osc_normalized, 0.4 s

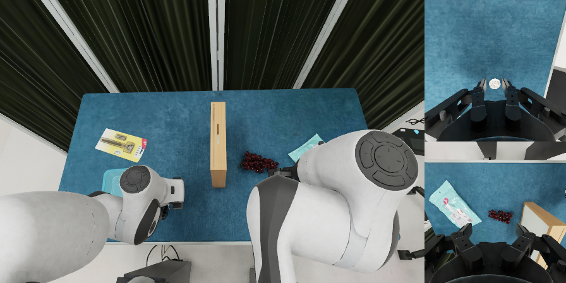R 362 -163 295, 20 2 -98, -9 100 0, 85. L 307 211 30, 0 0 -100, -99 -16 0, 34. Camera 193 10 867, 40 6 -92, 9 -100 -3

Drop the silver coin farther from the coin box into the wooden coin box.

[0.000, 0.000, 0.000, 0.000, 0.000, 0.000, -0.99, -0.002, -0.003, -0.002, 0.000, 0.000, 0.000, 0.21]
